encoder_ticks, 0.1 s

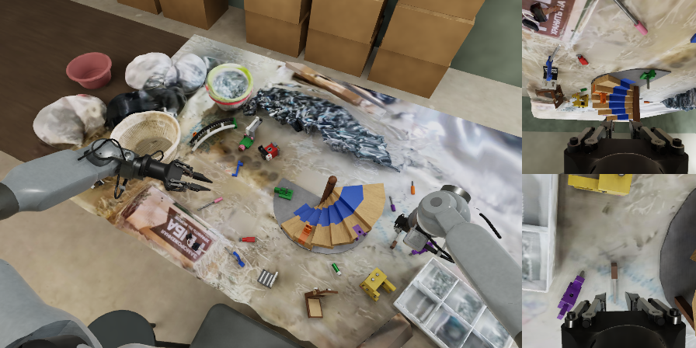R joints 40 48 -93 77 -22 34 -51, 625 -274 62, 25 -5 -97, 20 98 0, 30. L joints 138 12 -76 -81 104 24 -61, 471 295 167, 29 -89 -36, 95 32 0, 26. Camera 135 -39 949, 47 23 -85, 44 -90 0
2504,2594,987,2922,1798,2432,1467,30,3613,2189,1187,1128,3235,2325,1349,26

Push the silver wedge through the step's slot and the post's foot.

2484,2603,983,2905,1784,2432,1487,31,3613,2189,1187,1128,3235,2325,1349,27
